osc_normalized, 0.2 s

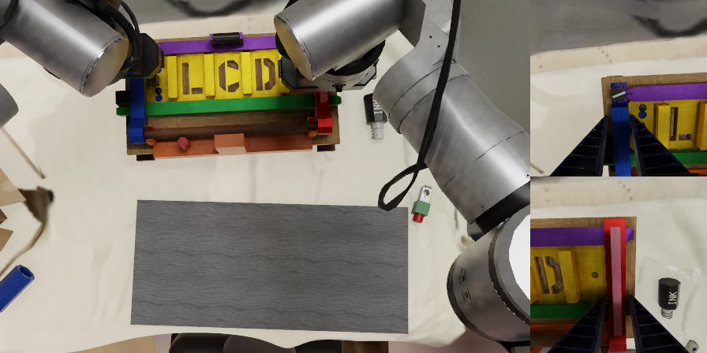R 503 -101 66, 12 -4 -99, 5 -100 5, 32. L 534 179 57, 25 -3 -97, 3 -100 3, 31. Camera 304 1 749, 10 -3 -100, 0 -100 3

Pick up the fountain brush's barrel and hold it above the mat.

[0.001, -0.002, 0.000, 0.000, 0.000, 0.000, 0.38, 0.000, 0.000, 0.000, 0.000, 0.000, 0.000, 0.39]
